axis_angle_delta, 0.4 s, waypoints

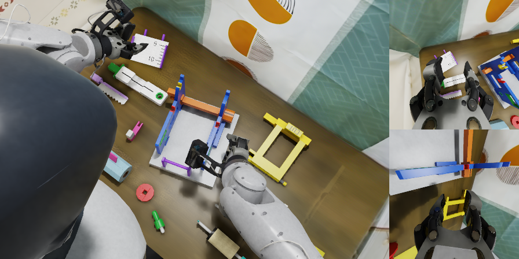R 427 -119 112, 56 38 -73, 75 13 64, 46. L 512 249 203, 79 -21 -57, -26 -97 0, 47. Camera 113 -203 1105, 28 19 -94, 55 -83 0

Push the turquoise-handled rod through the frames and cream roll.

right position: -2.9 -1.6 0.2; rotation: 0.70 -0.43 -0.57 2.0; gripper: 3.2
left position: 0.0 0.0 0.0; rotation: -0.62 -0.72 0.30 0.1; gripper: 4.8
